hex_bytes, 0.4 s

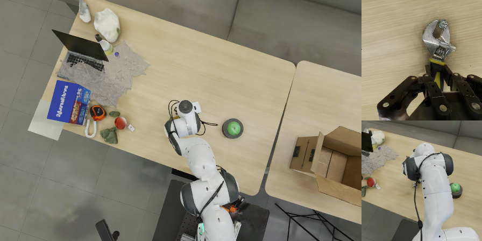R 21 1384 178, 0 100 0, -88 0 48, 28. Camera 1403, 0 99 10, 100 0 0

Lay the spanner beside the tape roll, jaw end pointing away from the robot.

7F37C874B80080C458FF5
